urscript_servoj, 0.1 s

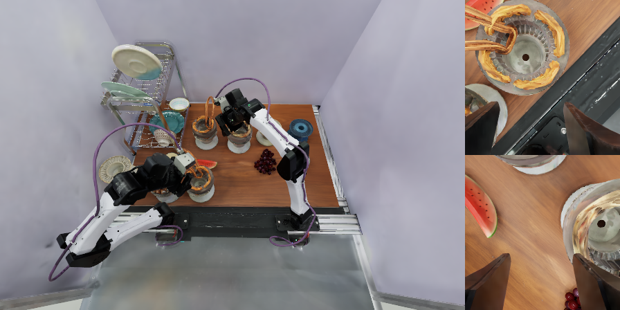R joints 38 122 126 -60 -8 -4, 389 26 218, 35 46 -81, 72 -69 -8, 57. L joints -45 38 62 -69 0 1, 112 190 252, 50 -50 -71, -71 -70 0, 56. Camera -182 5 961, 50 0 -86, 1 -100 1
servoj([0.6658, 2.1243, 2.2048, -1.0415, -0.1456, -0.0732]) # right
rq_move(86) # right
servoj([-0.7890, 0.6620, 1.0794, -1.2082, 0.0065, 0.0108]) # left
rq_move(87) # left

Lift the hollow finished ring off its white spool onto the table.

servoj([0.6367, 2.2389, 2.3419, -1.1920, -0.0954, -0.1301]) # right
rq_move(85) # right
servoj([-0.7835, 0.6645, 1.0841, -1.2040, 0.0129, 0.0168]) # left
rq_move(84) # left
